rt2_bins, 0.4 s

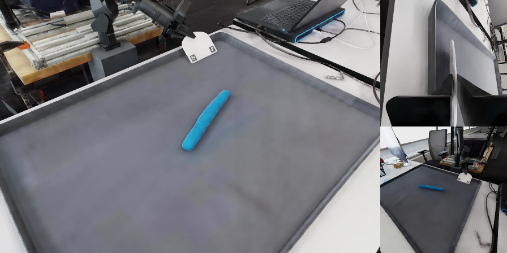R 231 196 56, 65 53 -54, 64 -2 76, 1. Camera 842 -363 466, -52 47 -71, 66 75 1

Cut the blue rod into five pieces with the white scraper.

0 136 122 150 127 134 122 255
